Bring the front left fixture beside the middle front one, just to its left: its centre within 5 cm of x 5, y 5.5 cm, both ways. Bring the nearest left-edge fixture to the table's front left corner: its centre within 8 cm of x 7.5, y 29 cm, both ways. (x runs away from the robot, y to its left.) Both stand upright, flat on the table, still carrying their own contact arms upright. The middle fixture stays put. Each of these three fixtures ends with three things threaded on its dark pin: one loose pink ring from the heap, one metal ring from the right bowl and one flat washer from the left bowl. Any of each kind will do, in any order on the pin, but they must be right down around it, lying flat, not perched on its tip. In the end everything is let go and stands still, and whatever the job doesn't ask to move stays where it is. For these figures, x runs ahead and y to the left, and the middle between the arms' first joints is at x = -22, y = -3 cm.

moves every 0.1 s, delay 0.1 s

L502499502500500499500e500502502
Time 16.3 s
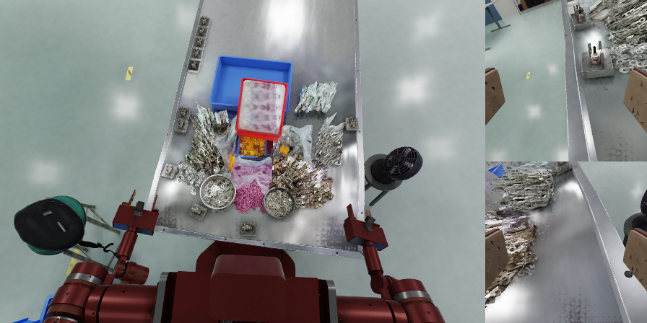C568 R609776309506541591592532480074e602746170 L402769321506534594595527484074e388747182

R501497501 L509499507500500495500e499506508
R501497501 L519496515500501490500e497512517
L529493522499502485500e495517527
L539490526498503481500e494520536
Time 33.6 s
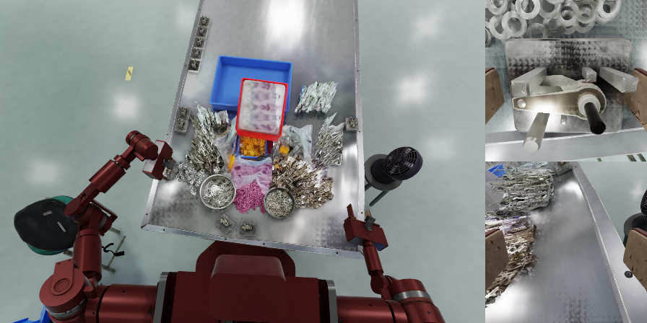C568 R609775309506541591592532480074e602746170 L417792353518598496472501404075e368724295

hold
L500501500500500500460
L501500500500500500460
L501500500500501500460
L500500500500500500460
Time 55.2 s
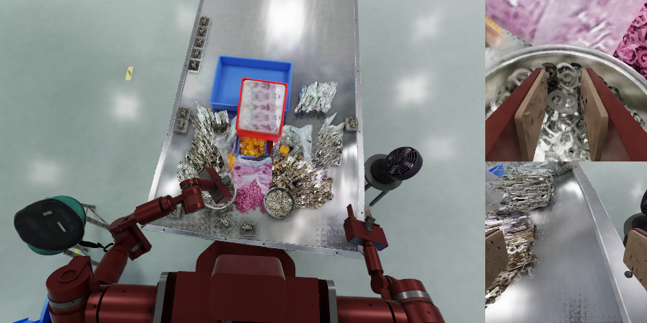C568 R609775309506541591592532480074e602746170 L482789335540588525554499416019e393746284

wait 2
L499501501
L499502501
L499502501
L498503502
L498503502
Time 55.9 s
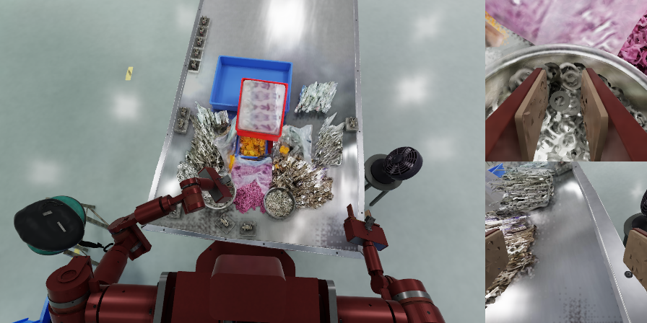C568 R609775309506541591592532480074e602746170 L481789336540588525555499416019e393746284

L499503501
L500503500
L500504500
L500503500
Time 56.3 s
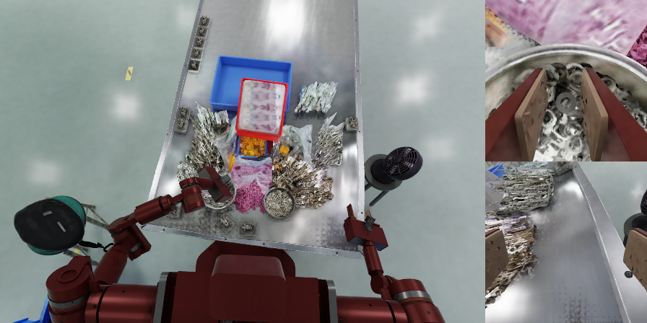C568 R609775309506541591592532480074e602746170 L481790337540588525555499416019e393746284

hold
hold
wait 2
L500501500500500500488
L500501500500500500488
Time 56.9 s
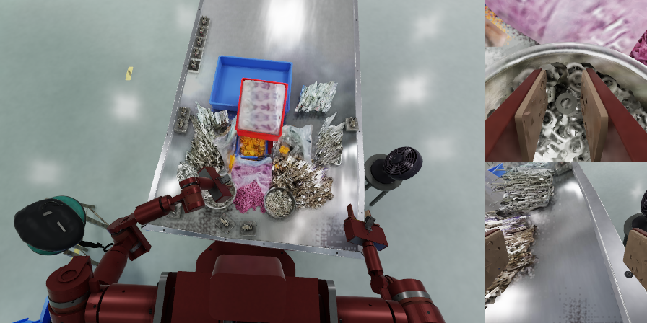C568 R609775309506541591592532480074e602746170 L481790337540588525555499416015e393746284

hold
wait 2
L500498500
L500496500
L500493500
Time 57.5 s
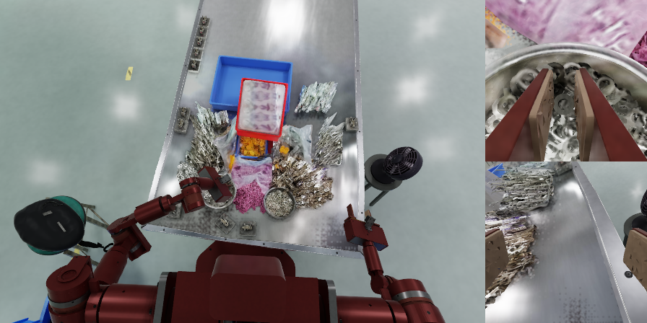C568 R609775309506541591592532480074e602746170 L481790337540588525555499416011e393746284

L500490500
L500493500
L500498501
L500500500
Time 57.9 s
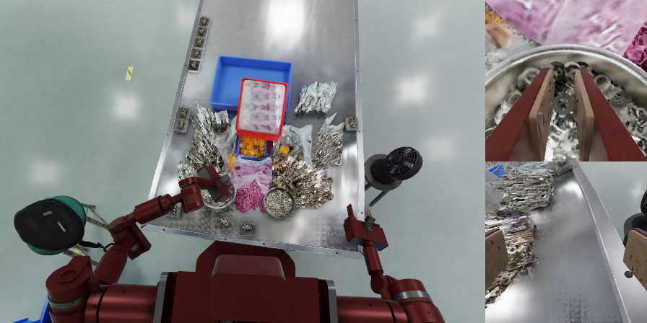C568 R609775309506541591592532480074e602746170 L481788337539588525555500416011e393746284

L501499500
L504496491499501500490e501500500
L511488465498505502490e504501500
L515479438497509504490e506501500
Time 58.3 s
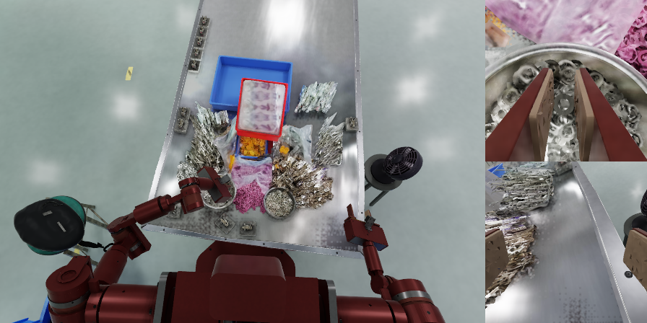C568 R609775309506541591592532480074e602746170 L481786333539589524554499416011e393746284

L511474421497511505490e508501501
L502474421498512505490e508501500
L494479435499510505490e507501500
L493487460500506504490e505500501
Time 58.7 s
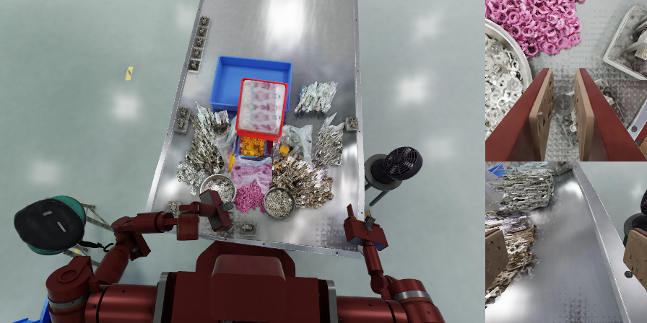C568 R609775309506541591592532480074e602746170 L483776303536592515540500409011e396746285

L497495485500503502490e503500501
L499499498
hold
hold
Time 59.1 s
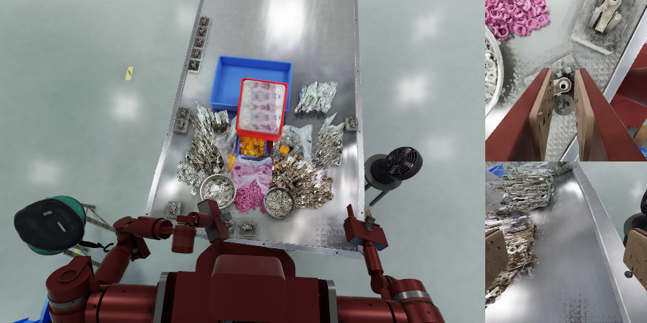C568 R609775309506541591592532480074e602746170 L481774295533593514537500407011e397746285

hold
L503505501e499501498
L507513504e499503496
L507515504e499503496
L503508502e499502497
hold
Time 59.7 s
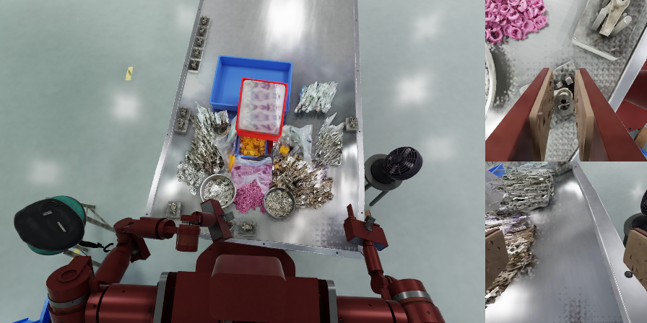C568 R609775309506541591592532480074e602746170 L483778296533593513536500407011e397746284

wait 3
L500501500
L500503500
L500503500
L499503500
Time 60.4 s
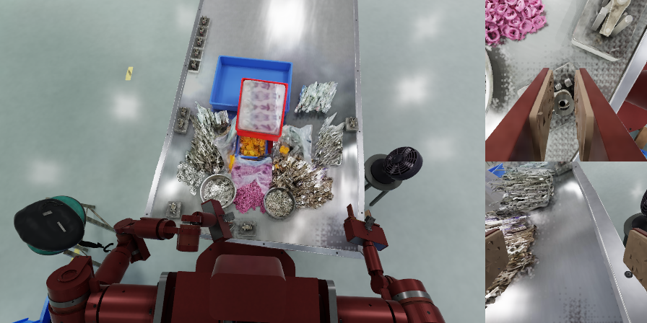C568 R609775309506541591592532480074e602746170 L484779296534593513536500407011e397747283

Le501506493
Le502505493
hold
hold
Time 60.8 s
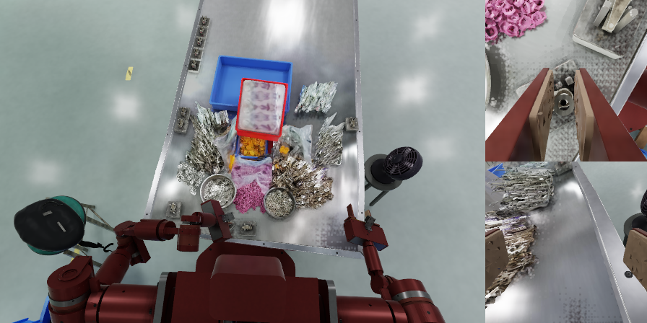C568 R609775309506541591592532480074e602746170 L483780296534593513536500407011e397748281

hold
L501500501
hold
L500502500
L500503500
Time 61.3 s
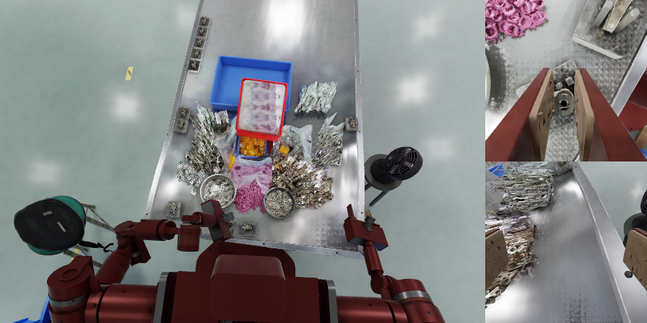C568 R609775309506541591592532480074e602746170 L483780296533593513536500407011e397748281

L500503501e502506491
L500503501e503507490
L501504499
L500504500
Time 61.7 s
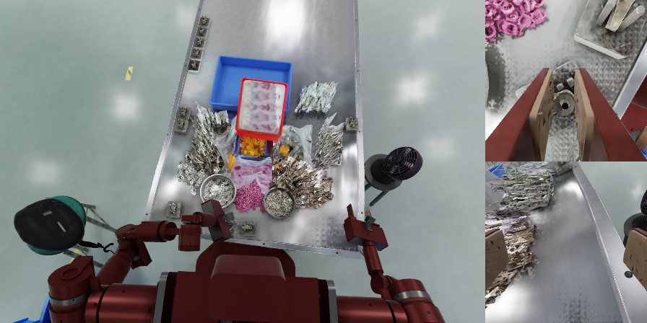C568 R609775309506541591592532480074e602746170 L483782296533593513536500407011e398750279

L500502500
hold
Le502503495
Le502503495
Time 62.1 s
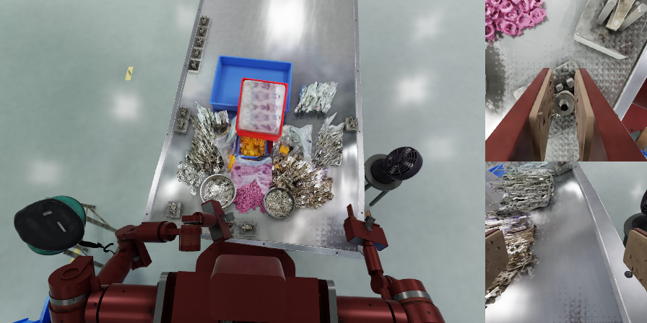C568 R609775309506541591592532480074e602746170 L483782296534593513536500407011e398750278

hold
hold
hold
L500500500500500500514
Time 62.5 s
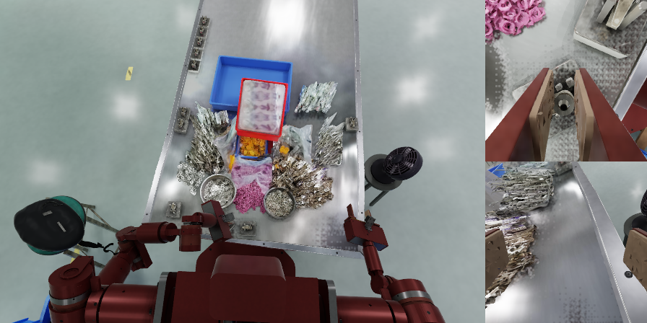C568 R609775309506541591592532480074e602746170 L483782296534593513536500407011e398751277

L500500500500500500508
hold
hold
hold
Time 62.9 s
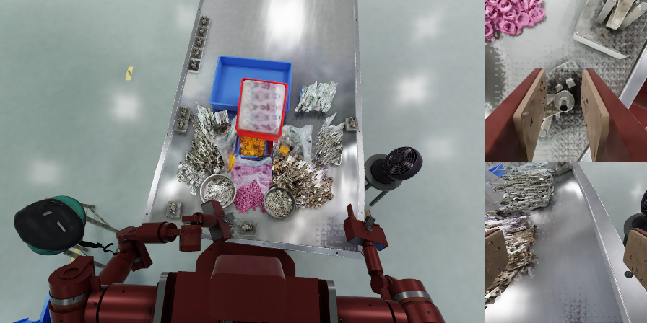C568 R609775309506541591592532480074e602746170 L483782296534593513536500407020e398751277

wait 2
L500494500
L500488501
L500486500
L500486500
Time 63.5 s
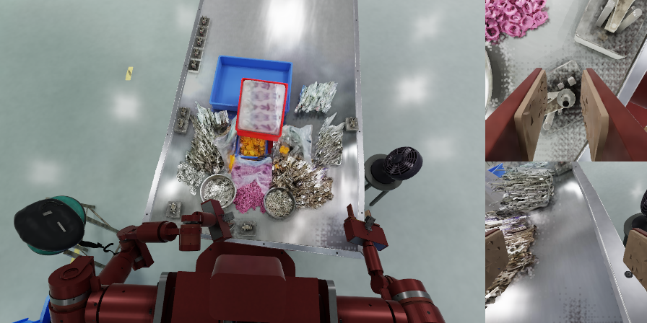C568 R609775309506541591592532480074e602746170 L483780297533593513536500407019e400751278

L501486500e511501499
L501492500e509504495
L501498499
hold
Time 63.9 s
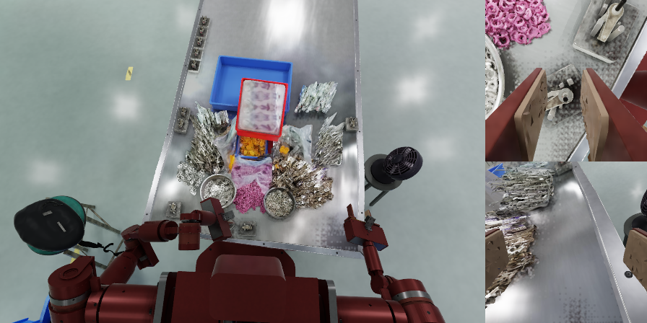C568 R609775309506541591592532480074e602746170 L483775297534593513536500407019e403750279

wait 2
L500503506e498498502
L500512522499499502500e495493510
L499521541499498503500e492487518
L494524556499497503500e489482523
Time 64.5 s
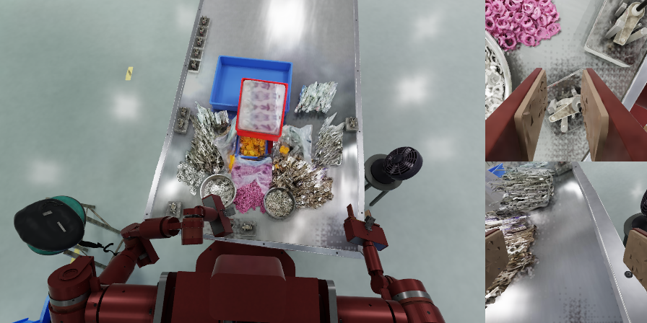C568 R609775309506541591592532480074e602746170 L484779303532594513537500407019e402749281

L488523562499496503500e488481523
L486517557500495502500e490482519
L490509538501496500500e493488512
L496503515e496495505
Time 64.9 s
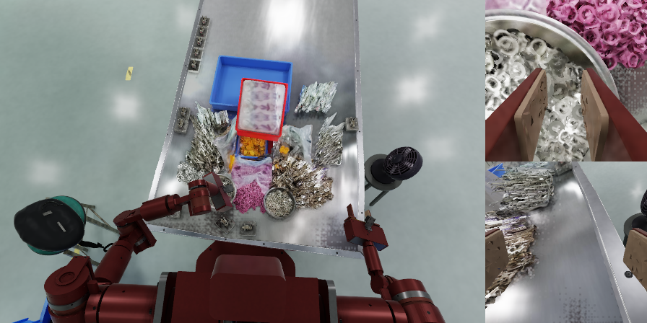C568 R609775309506541591592532480074e602746170 L481787326528595514542501409019e399742289

L499500502
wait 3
L500501500
L500503499
L500503498
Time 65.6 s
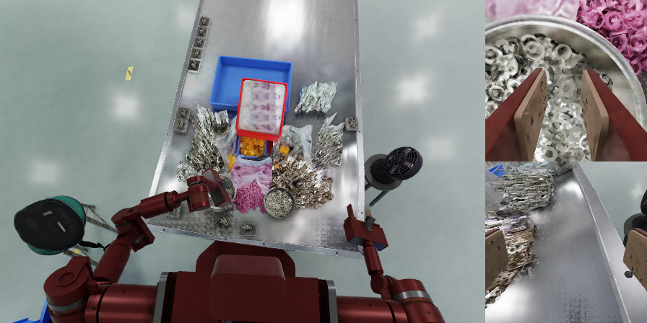C568 R609775309506541591592532480074e602746170 L480787329528595515543501410019e397741290

L500503498
L500502499
L500502500
L500503500
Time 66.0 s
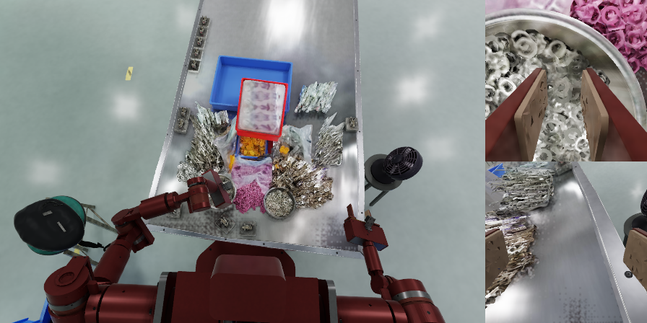C568 R609775309506541591592532480074e602746170 L480788328528595514543501410019e397741290

L500502500
L500502500
L500503500
hold
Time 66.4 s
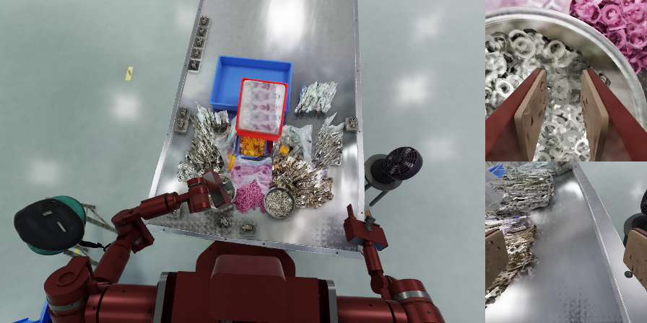C568 R609775309506541591592532480074e602746170 L480789328529595514543501410019e397742290

hold
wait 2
L500501501
L500502502
L499502501
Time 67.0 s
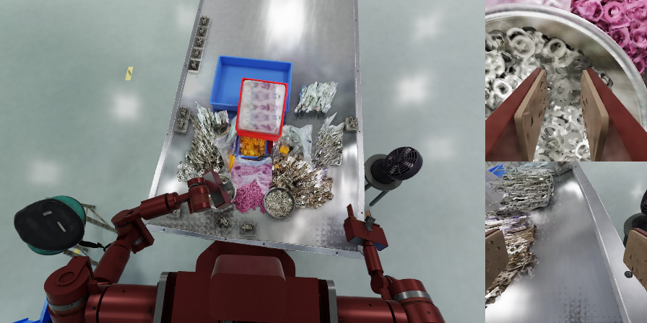C568 R609775309506541591592532480074e602746170 L480790328528595514543501410019e397742289

L500503500
L500504500
L500504501
L500503501
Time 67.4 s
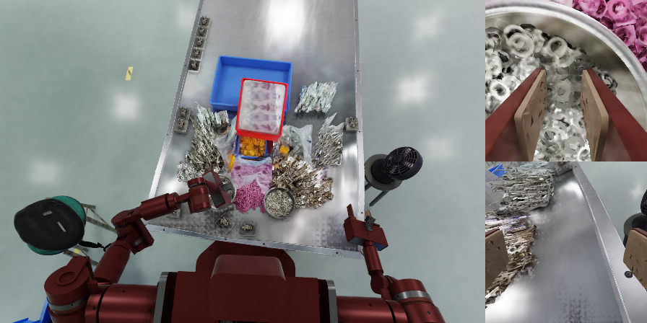C568 R609775309506541591592532480074e602746170 L480791328528595514543501410019e397742289

hold
hold
hold
hold
L500500500500500500488
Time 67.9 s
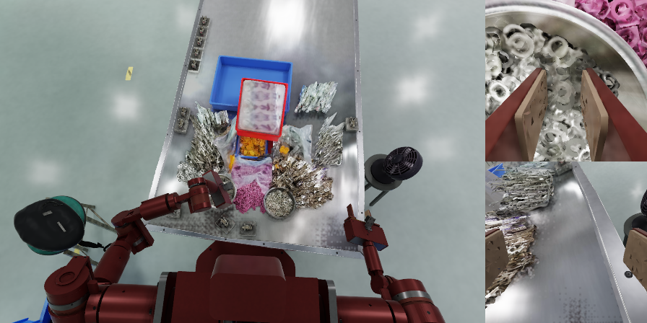C568 R609775309506541591592532480074e602746170 L480791328529595515543501410019e397742289

L500500500500500500488
L500501499499500500495
L500500500499500500495
L500500500500500500495
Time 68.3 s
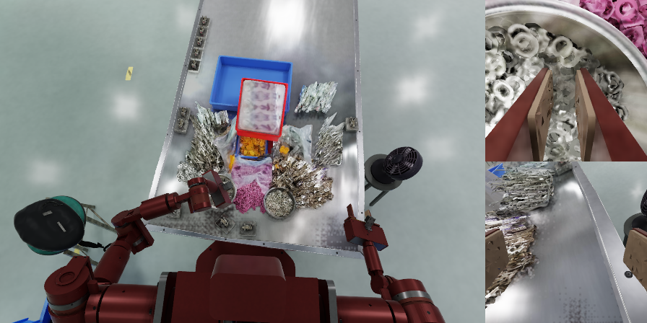C568 R609775309506541591592532480074e602746170 L480791329529595515543501410012e397742289

L500498500
L500496500
L500491500
L500487500
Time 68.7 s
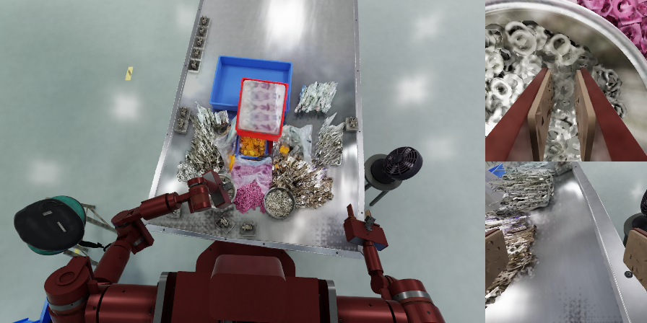C568 R609775309506541591592532480074e602746170 L480791328528595514543501410012e397742289

L500485500
L500485501
L500491501
L500497500
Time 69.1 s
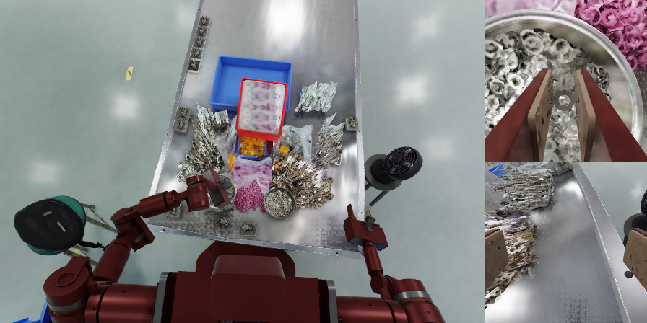C568 R609775309506541591592532480074e602746170 L479786328528595514543501410012e397740291

hold
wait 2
L510497489e508501500
L532492461498502501490e526503499
L551485432498505502490e545504497
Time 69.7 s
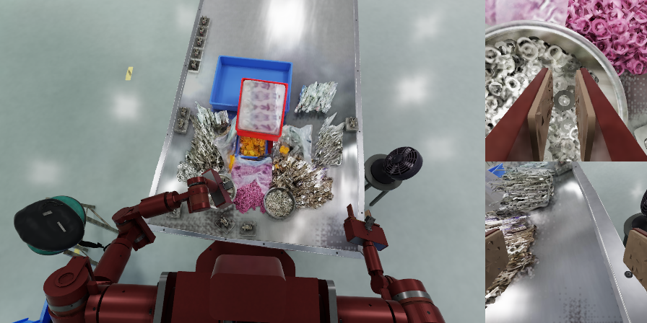C568 R609775309506541591592532480074e602746170 L481784327528595515544501410012e398740291

L556478419499506501490e553503493
L546475426500505500490e549502491
L529481451501503499490e533500493
L511492480e513500496
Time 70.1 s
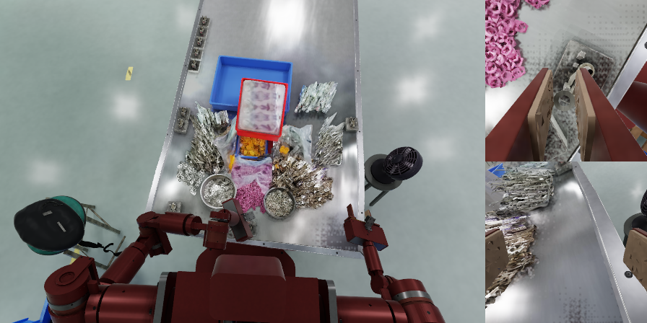C568 R609775309506541591592532480074e602746170 L501776293528596510537499407012e418741288

L502499496
hold
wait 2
L503504503e501500500
L509513508e502500500
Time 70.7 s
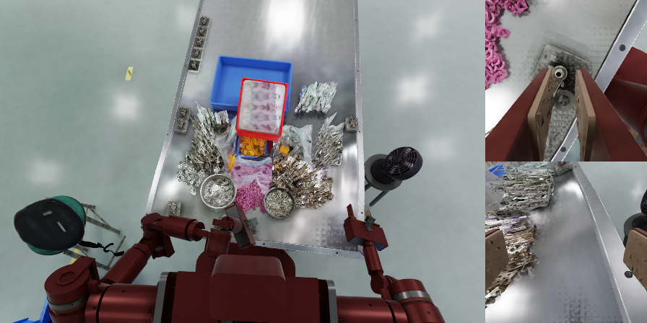C568 R609775309506541591592532480074e602746170 L503775290528595511537500407012e421741287

L510515509e502500500
L505508505e501500500
L501501501
hold
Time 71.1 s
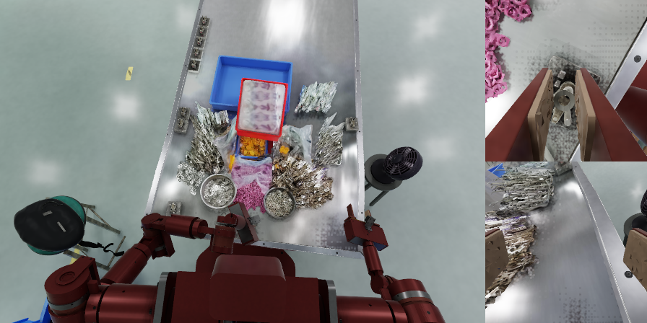C568 R609775309506541591592532480074e602746170 L506779293528596511537500407012e422741287

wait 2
L501501499
L502501498
L502501499
L501502500
L500503500e496494507
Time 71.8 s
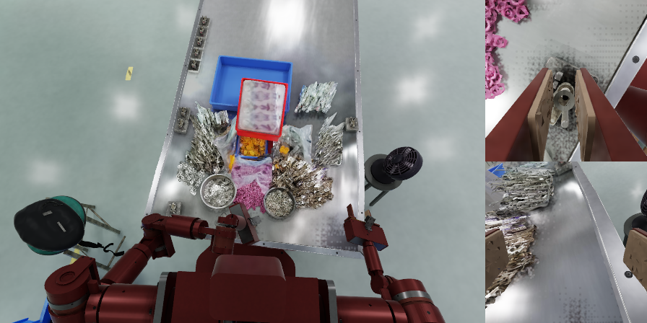C568 R609775309506541591592532480074e602746170 L506780292528596511537500407012e422741287

L500503500e496493509
hold
hold
hold
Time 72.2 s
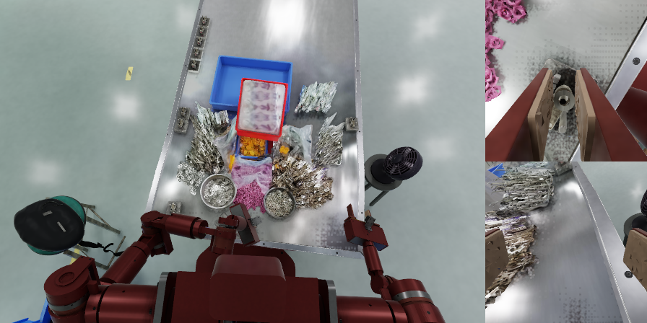C568 R609775309506541591592532480074e602746170 L507781292528595511537500407012e421740288

hold
L499500500
L498500500
L498502500
L499503500
L500503500e497495506
L500503500e497494507
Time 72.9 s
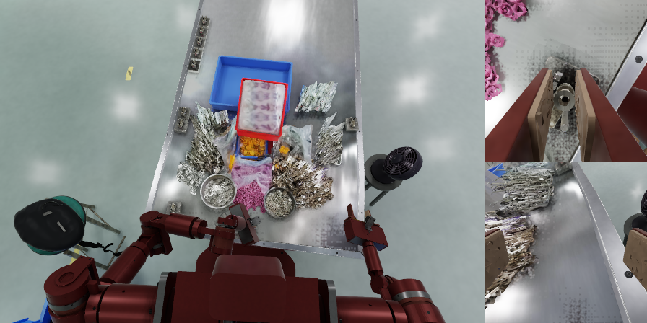C568 R609775309506541591592532480074e602746170 L506781292528595511537500407012e420740289

L500503501
L500504500
L500502500
hold
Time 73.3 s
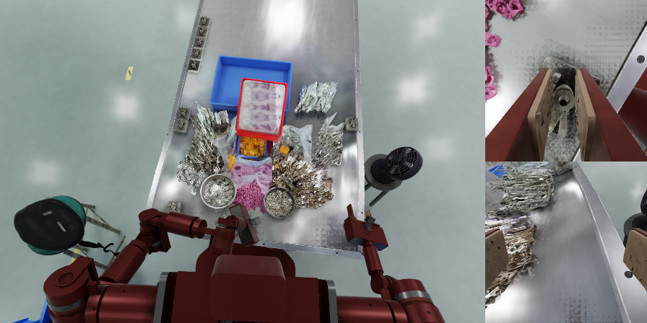C568 R609775309506541591592532480074e602746170 L506782292528595511537500407012e420739290

hold
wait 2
L500500500500500500514
L500500500500500500507
hold
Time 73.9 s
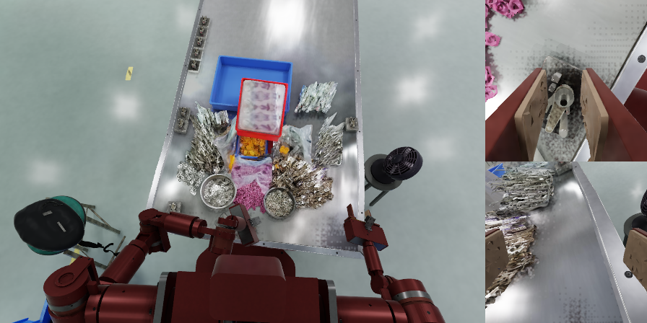C568 R609775309506541591592532480074e602746170 L506782292528595511537500407020e420739290

hold
hold
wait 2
L500494500
L500488500
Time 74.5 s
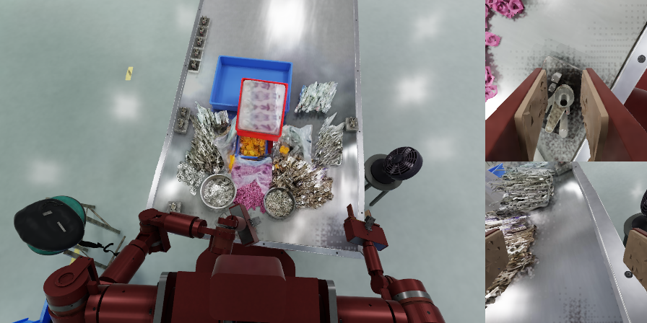C568 R609775309506541591592532480074e602746170 L506782292528595511537500407019e420739290

L500492500
L500498500
hold
hold
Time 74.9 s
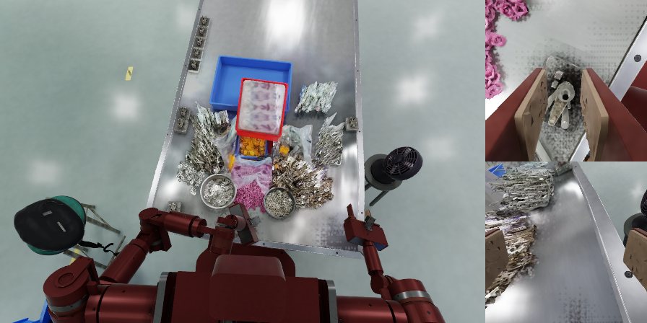C568 R609775309506541591592532480074e602746170 L506780292528595511537500407019e420738291

hold
L500496500500500500540
L500492500500500500540
L500494500500500500531
L500498500500500500515
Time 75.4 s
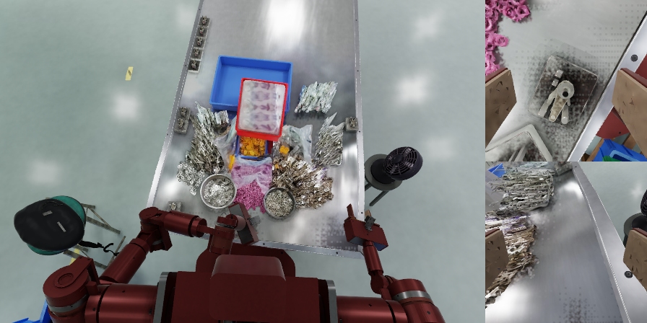C568 R609775309506541591592532480074e602746170 L506779292528596511537500407065e420738291

hold
hold
hold
L504501501500501500500e502497502
L514505505500503500500e505490508
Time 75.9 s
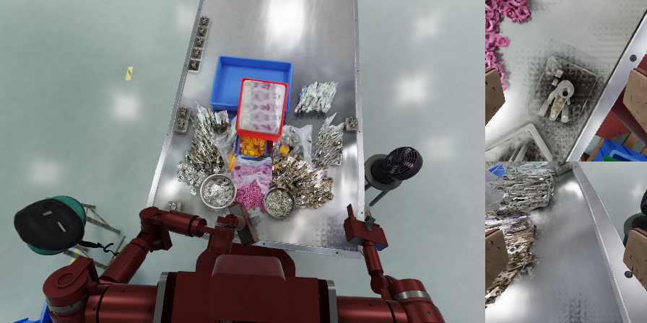C568 R609775309506541591592532480074e602746170 L506778292528596511537500407074e421737292

L524509511500504499500e510481514
L532510518500504498500e513474518
L536510526500503497500e516468519
L536508534501501496500e517465518
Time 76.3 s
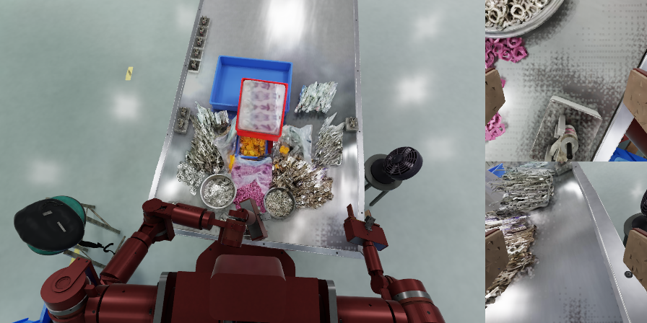C568 R609775309506541591592532480074e602746170 L517782298530595509532498405074e426729297

L533503541503499495500e516465516
L529498542504498494500e514469513
L522495537504498495500e511475509
L513496524503499497500e508484505
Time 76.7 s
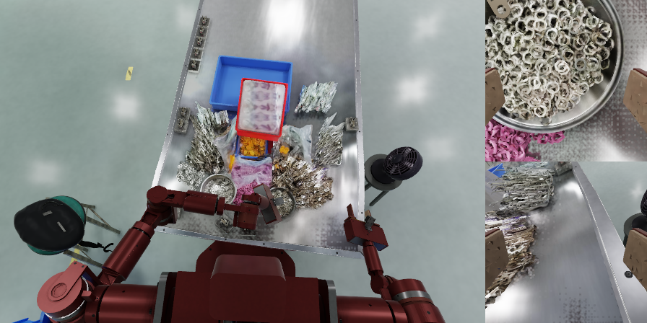C568 R609775309506541591592532480074e602746170 L531783313537592512533499406074e432716303

L505498510e503494502
L501499502
hold
hold
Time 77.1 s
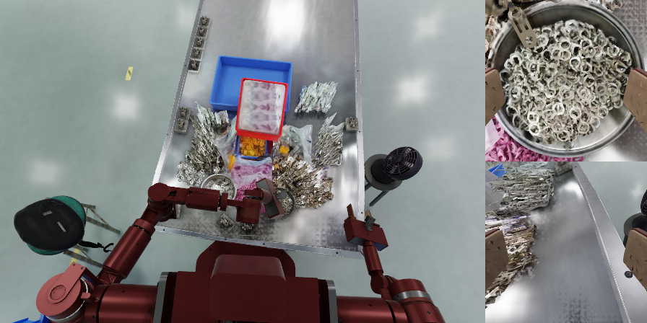C568 R609775309506541591592532480074e602746170 L533782317539591514534501406074e434712304

hold
L501500501500500500460
L503500501499500500460
L502500501500500500464
L501500500500500500476
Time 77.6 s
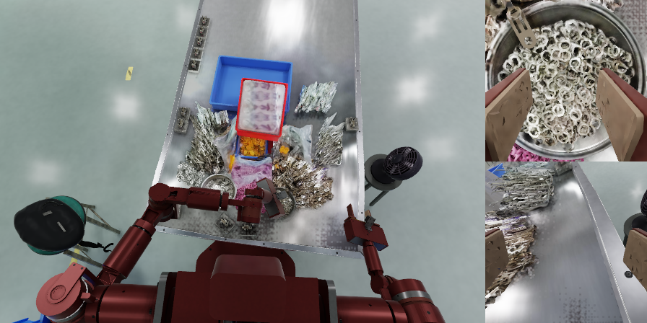C568 R609775309506541591592532480074e602746170 L534783317538591514534500406030e434712304

L500500500500500500491
hold
hold
hold
